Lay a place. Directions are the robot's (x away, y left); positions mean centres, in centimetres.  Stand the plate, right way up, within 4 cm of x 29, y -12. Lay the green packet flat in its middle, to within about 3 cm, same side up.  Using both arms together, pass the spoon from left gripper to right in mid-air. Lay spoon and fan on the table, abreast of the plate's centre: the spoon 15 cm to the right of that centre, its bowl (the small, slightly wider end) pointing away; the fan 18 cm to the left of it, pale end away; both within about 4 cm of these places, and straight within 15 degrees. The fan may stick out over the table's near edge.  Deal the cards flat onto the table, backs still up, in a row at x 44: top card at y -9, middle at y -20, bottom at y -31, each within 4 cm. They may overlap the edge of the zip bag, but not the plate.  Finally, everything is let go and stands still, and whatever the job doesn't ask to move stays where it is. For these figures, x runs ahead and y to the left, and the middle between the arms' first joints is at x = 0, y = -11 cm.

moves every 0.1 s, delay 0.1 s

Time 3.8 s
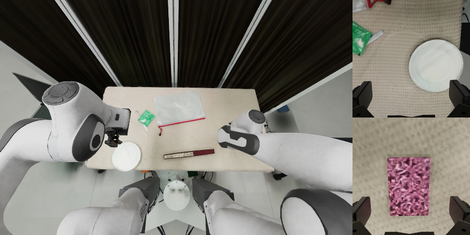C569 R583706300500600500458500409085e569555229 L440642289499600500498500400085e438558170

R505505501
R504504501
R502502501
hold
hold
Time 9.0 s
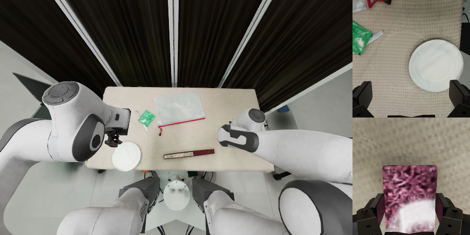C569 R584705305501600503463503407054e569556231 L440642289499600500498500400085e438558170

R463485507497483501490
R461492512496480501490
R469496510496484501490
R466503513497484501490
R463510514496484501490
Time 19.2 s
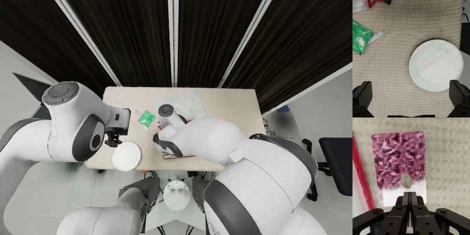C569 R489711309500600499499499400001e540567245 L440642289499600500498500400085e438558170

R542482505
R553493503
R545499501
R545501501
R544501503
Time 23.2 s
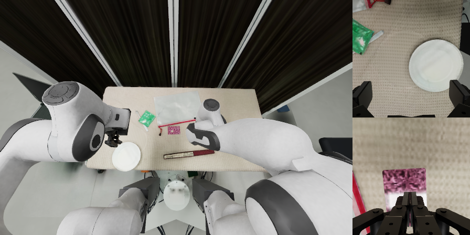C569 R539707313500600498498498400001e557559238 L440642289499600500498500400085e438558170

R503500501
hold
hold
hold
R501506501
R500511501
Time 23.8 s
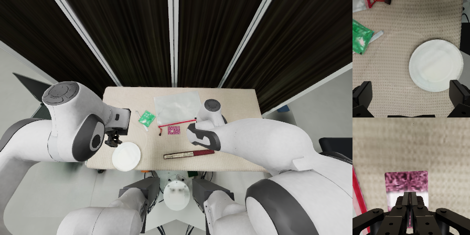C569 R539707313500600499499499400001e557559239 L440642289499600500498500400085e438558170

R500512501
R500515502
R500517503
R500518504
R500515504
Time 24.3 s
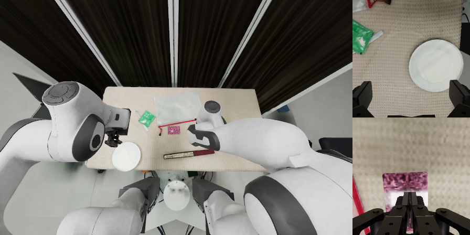C569 R539709313500600500499500400001e557560240 L440642289499600500498500400085e438558170

R500514504
R500512505
R499512505
R499513506
R499512506
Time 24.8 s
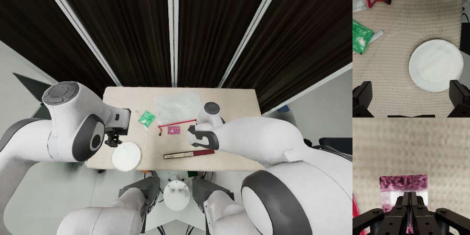C569 R539712312499600500499500400001e557561242 L440642289499600500498500400085e438558170

R499510506
R499509506
R499507506
R499507506
R499507506
R499507506
R499507506
R499507506
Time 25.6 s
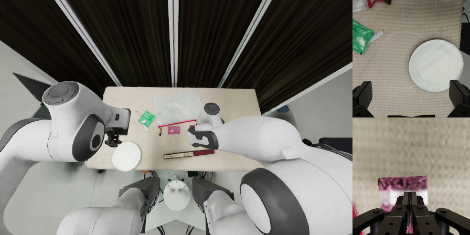C569 R540713312500600500499500400001e557562243 L440642289499600500498500400085e438558170

R498506506
R498505505
R498503504
R498503502
R499503500
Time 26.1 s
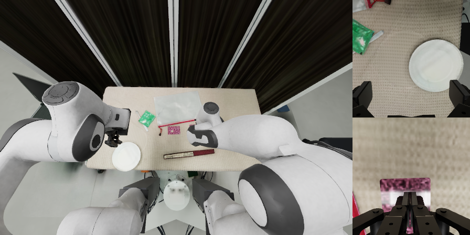C569 R540714314500600500500500400001e556563244 L440642289499600500498500400085e438558170

R499503500
R499503499
R499503499
R499503499
R499503499
R499503499
R499503499
R499502499
R499502499
R504503499
R510503499
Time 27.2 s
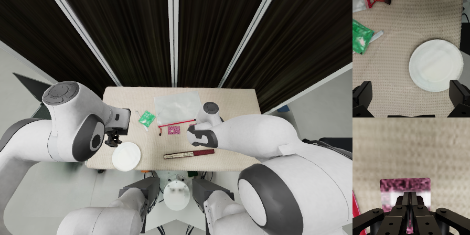C569 R540714314500600500500500400001e557563244 L440642289499600500498500400085e438558170

R518504498
R524504498
R529504497
R533504496
R535504494
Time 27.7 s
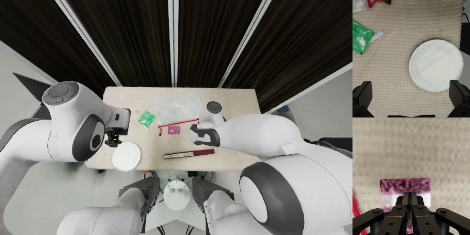C569 R546714315501600500498500400001e558563245 L440642289499600500498500400085e438558170

R535504493
R534504491
R532504490
R523504489
R515504488
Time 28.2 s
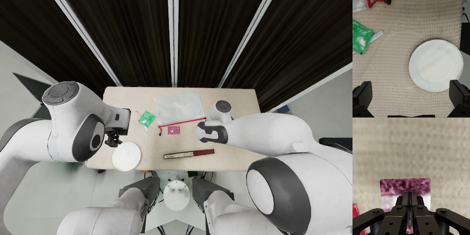C569 R555714316501600501498501400001e561563245 L440642289499600500498500400085e438558170

R508498488
R505491487
R499481487
R492470487
R477470487
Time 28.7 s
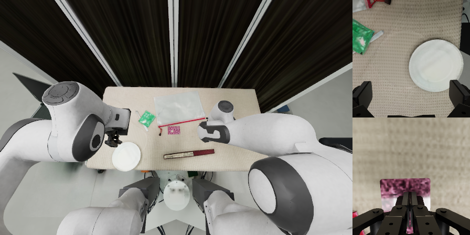C569 R557713316501600501498501400001e562562244 L440642289499600500498500400085e438558170

R462473488
R451479487
R460485486
R462488487
R463488488
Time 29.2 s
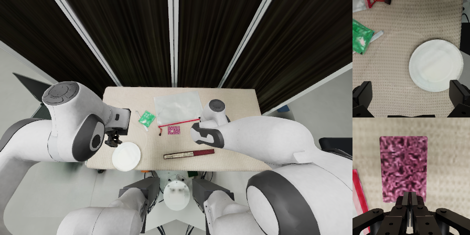C569 R543709315500600501500501400001e558560241 L440642289499600500498500400085e438558170

R458488490
R466488492
R464488494
R462489495
R457490495
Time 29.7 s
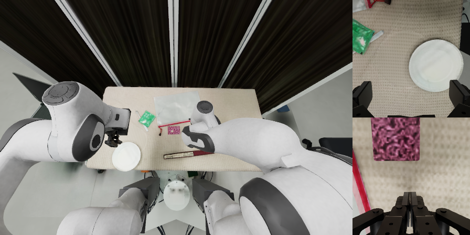C569 R530708313500600501500501400001e554560240 L440642289499600500498500400085e438558170

R466491496
R464493496
R462494497
R459494497
R465494497
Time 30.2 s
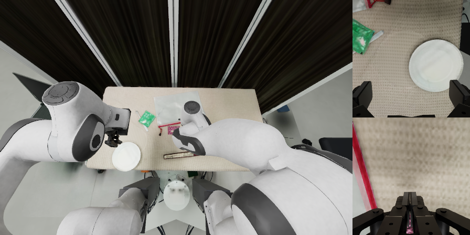C569 R514707312499600501499501400001e550561240 L440642289499600500498500400085e438558170

R468494497
R474494498
R477494499
R480494499
R483494498
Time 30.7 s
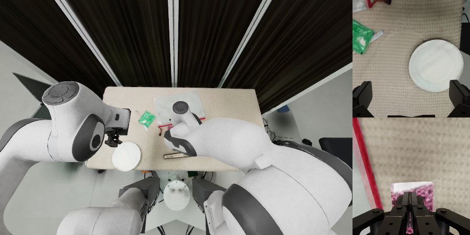C569 R504707312499600501499501400001e546563242 L440642289499600500498500400085e438558170

R486493498
R488493497
R488493497
R488493497
R488493497
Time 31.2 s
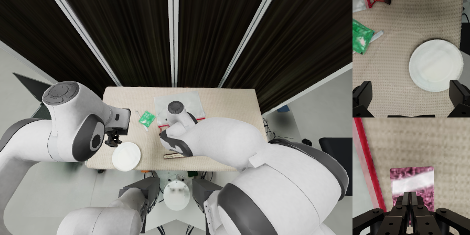C569 R499707312499600501499501400001e545564242 L440642289499600500498500400085e438558170

R491493497
R494493498
R497493498
R499492498
R499492497
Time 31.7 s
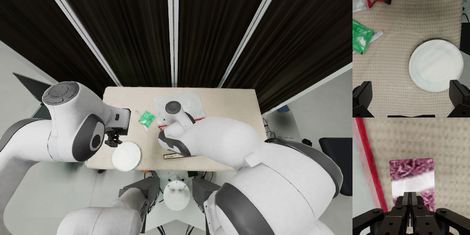C569 R497707312499600501499501400001e544564243 L440642289499600500498500400085e438558170

R499492497
R499492497
R499492497
R499492497
R499492498
R500493498
R502494499
R503496499
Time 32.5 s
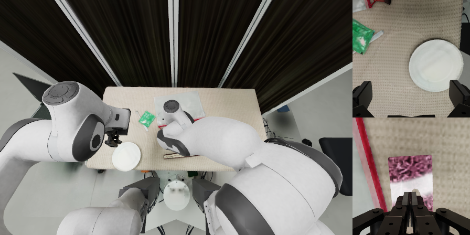C569 R496706312500600499500499400001e544564243 L440642289499600500498500400085e438558170

R503497499
R503498498
R503498498
R502498498
R502498498
R503498498
R503498499
R503498499
R503498499
R503498498
R502498498
R502498498
R502498498
R503506498
R504515498
R504521498
R504526498
R502524500
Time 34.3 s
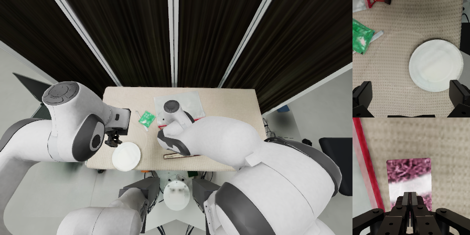C569 R497709311501600498499498400001e544565244 L440642289499600500498500400085e438558170

R501520502
R500516504503500502499
R500514505503500502499
R500514505503500502499
R501514504
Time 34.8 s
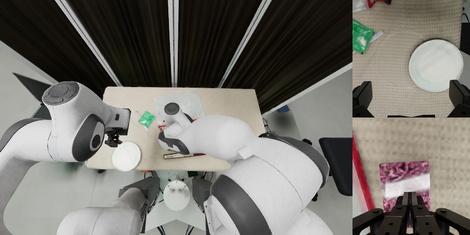C569 R497713310501600498500498400001e543567246 L440642289499600500498500400085e438558170

R501513504
R501512504
R503512504
R504513504
R513513503
R523513503
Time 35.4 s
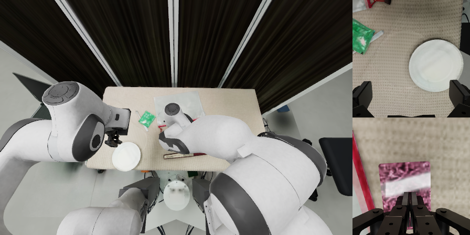C569 R497713311501600498499498400001e543567247 L440642289499600500498500400085e438558170

R535513503
R546513501
R553513498
R555513496
R553513494
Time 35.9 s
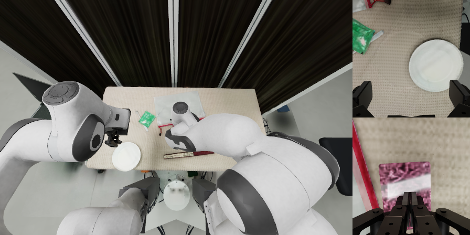C569 R509713314500600500497500400001e547566247 L440642289499600500498500400085e438558170

R549513492
R543513491
R538513491
R530512491
R524512491
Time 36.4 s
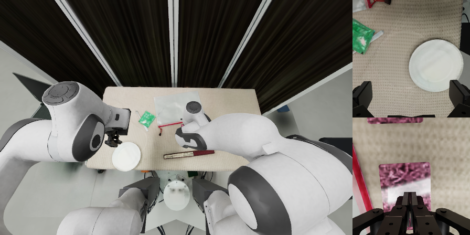C569 R522713314500600500498500400001e552564246 L440642289499600500498500400085e438558170

R517512491
R513512491
R510501490
R509490490
R503480490
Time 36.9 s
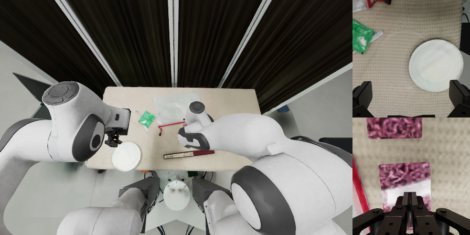C569 R525713314501600500498500400001e553563245 L440642289499600500498500400085e438558170

R495471492
R493474493
R495482493
R498491492
R501498492
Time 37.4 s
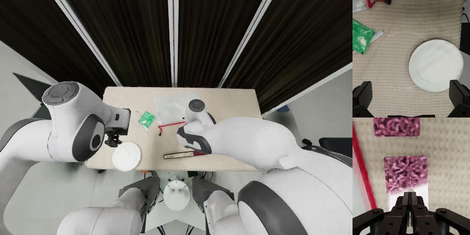C569 R523706313501600501499501400001e554560240 L440642289499600500498500400085e438558170

R501501492
R500501493
R500500494
R500500495
R500500495
R500500495
R500500495
R500500495
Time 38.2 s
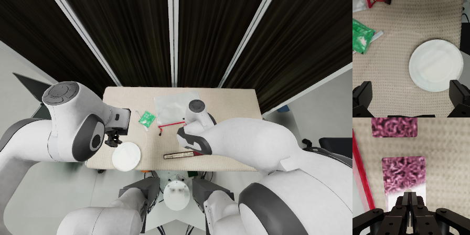C569 R524706313501600500499500400001e554560239 L440642289499600500498500400085e438558170

R500499495
R500499497
R499498499
hold
hold
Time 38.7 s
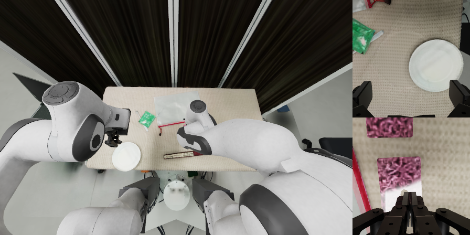C569 R524706312500600499499499400001e554560239 L440642289499600500498500400085e438558170

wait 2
R490505503
R482509505
R482510506
R480513509
R481515512
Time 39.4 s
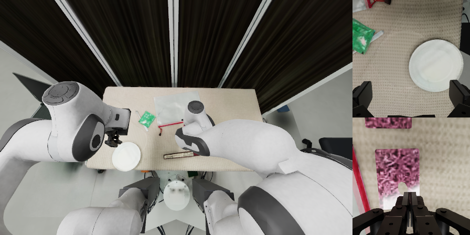C569 R520706310500600499502499400001e553560239 L440642289499600500498500400085e438558170

R481516514
R483516515
R487515514
R490515513
R492516513
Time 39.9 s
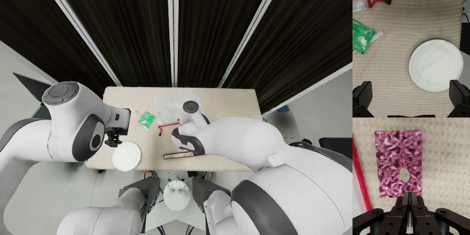C569 R515709312499600499501499400001e551562242 L440642289499600500498500400085e438558170

R493516512
R495516512
R496517511
R498514511
R498512511
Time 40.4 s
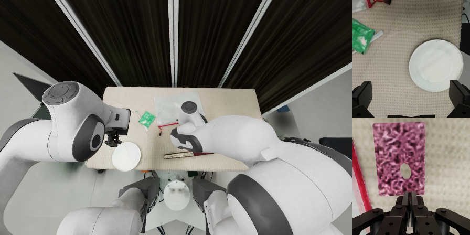C569 R514711312499600498501498400001e550563244 L440642289499600500498500400085e438558170

R499510511
R499509511502502498499
R499508511502502498499
R499508511
R499508511
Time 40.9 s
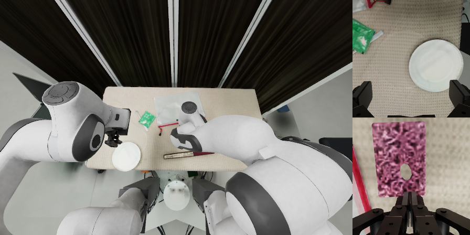C569 R514712312499600498500498400001e550564245 L440642289499600500498500400085e438558170

R499508510
R499509510
R499508509
R499507508
R499506507
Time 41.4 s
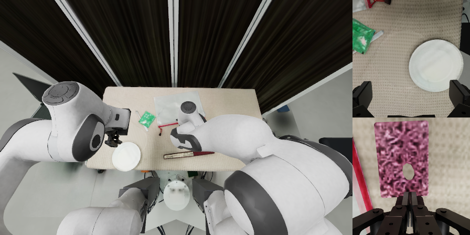C569 R514713313500600499500499400001e549564245 L440642289499600500498500400085e438558170

R499506507
R499505507
R500505507
R500505507
R500505506
R500505506
R499505506
R499505506
R499505506
R500505506
R500505506
R500505505
R499505505
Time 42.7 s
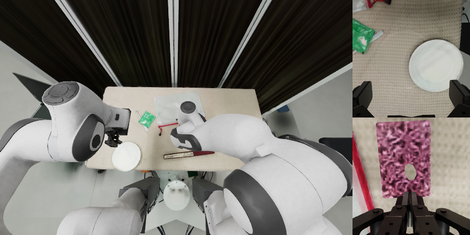C569 R514713313500600499500499400001e549565246 L440642289499600500498500400085e438558170

R499504505
R499503504
R499503503
R500502503
R500503502
R500502502
R500504502
R500504502
R500504502
R500504502
R500504502
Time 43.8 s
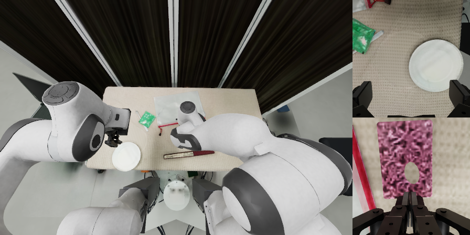C569 R514713314500600500499500400001e549565246 L440642289499600500498500400085e438558170

R500504502
R500504501
R500504501
R500512500
R500514500
R500513499
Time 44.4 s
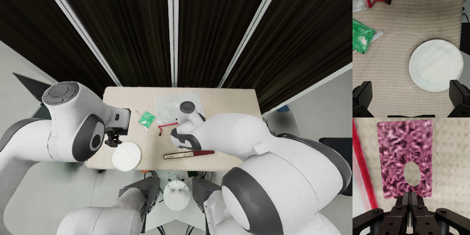C569 R513713315500600501499501400001e548565247 L440642289499600500498500400085e438558170

R501512499
R501511498
R501510498
R497509498
R493508498
R486508498
R481507497
R472507495
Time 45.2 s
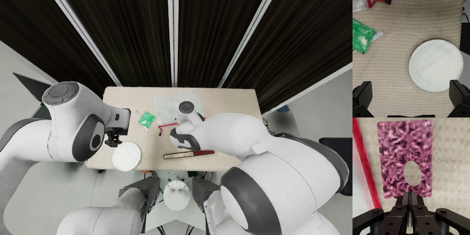C569 R512713315500600501499501400001e548566247 L440642289499600500498500400085e438558170

R466507492
R462507490
R461508488
R463508488497500499499
R468508488496500499499
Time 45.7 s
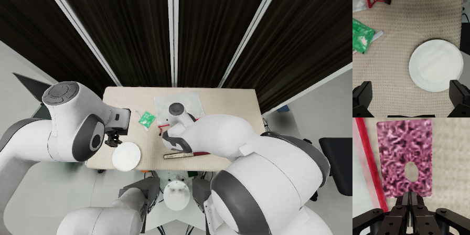C569 R497713314499600503499503400001e543567247 L440642289499600500498500400085e438558170

R474507489496500499499
R484508491496500499499
R487507491496500499499
R488506490496500498499
R487506490496500498499
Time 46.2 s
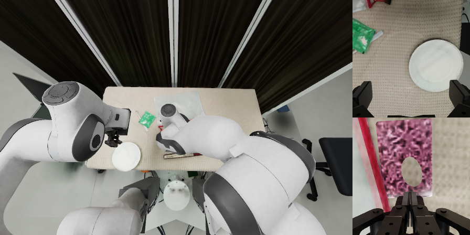C569 R490713314499600503500503400001e539569247 L440642289499600500498500400085e438558170

R487506489496500498499
R488505490496500499499
R489504490496500499499
R489503490496500499499
R491503491496501499499
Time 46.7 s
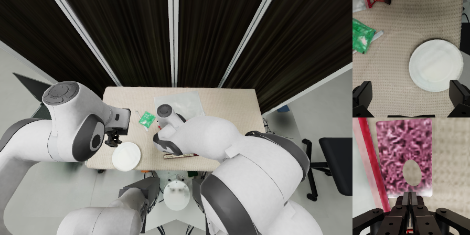C569 R486713313499600503500503400001e538569247 L440642289499600500498500400085e438558170

R494503491496501498499
R496503492496500498499
R498503492496500499499
R499503492497500499499
R500500500500500500499
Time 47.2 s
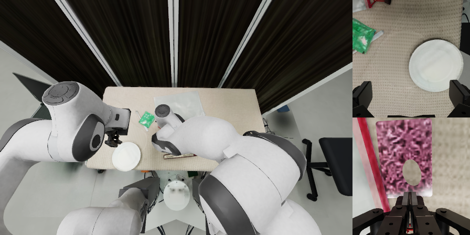C569 R485713312499600503499503400001e537570247 L440642289499600500498500400085e438558170

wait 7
R500502500
R500503500498500500499
R500505499497500499499
R500507499496500499499
R509507497496500499499
R517507494496500499499
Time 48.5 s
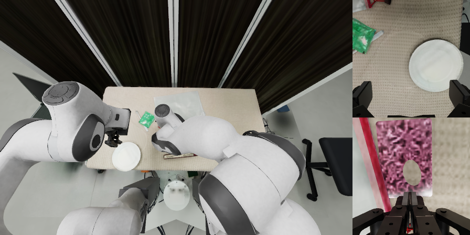C569 R485713313499600503499503400001e538570248 L440642289499600500498500400085e438558170

R530507492496500499499
R541508490496500499499
R551508487496499499499
R557507484497498499499
R558508481497498500499
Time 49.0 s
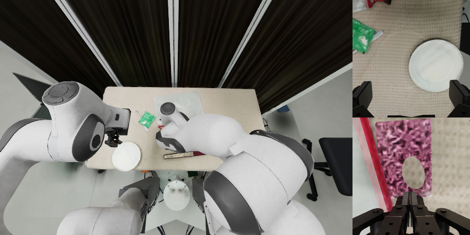C569 R493713315500600502497502400001e540569248 L440642289499600500498500400085e438558170

R556507479497498500499
R552508479497498500499
R547507479496498500499
R539507480496498500499
R533507481496498500499
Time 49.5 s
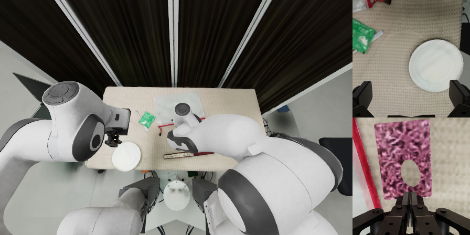C569 R508713314500600503498503400001e547566247 L440642289499600500498500400085e438558170

R524507482497499500499
R516507482497499500499
R512500483497499500514
R511493483497498500500
R517488485497498500522
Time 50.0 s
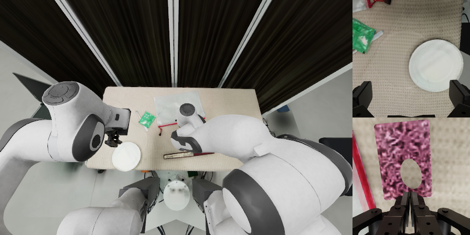C569 R513713313500600502498502400013e549565246 L440642289499600500498500400085e438558170

R521483487497497500513
R527484492497497500538
R529486494497496500532
R525488494497497500528
R520493493497497500534
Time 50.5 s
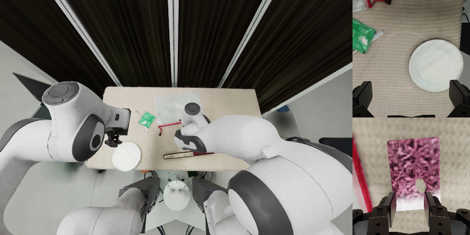C569 R521712314500600502501502400041e551564245 L440642289499600500498500400085e438558170

R514497492497498501525
R511499492497498501516
R508499493498498501507
R506501494498498501506
R505503495498499501506
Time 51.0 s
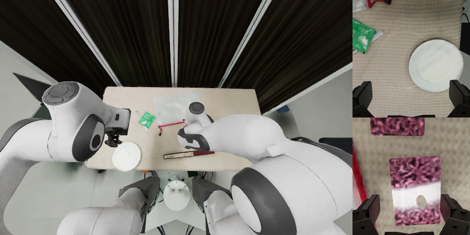C569 R524713314500600501502501400066e553564245 L440642289499600500498500400085e438558170

R505505496499499501506
R505506498
R505504499
R504501499
R503499499
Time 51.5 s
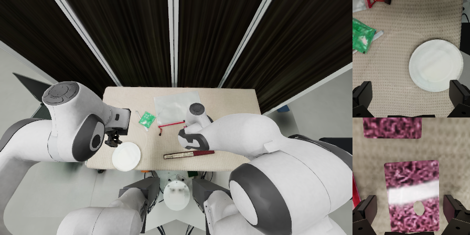C569 R525716313500600500501500400072e553565247 L440642289499600500498500400085e438558170

R503497500
R503496500
R503496500
R503496500
R503496500
R503496500
R502496500
R501496499
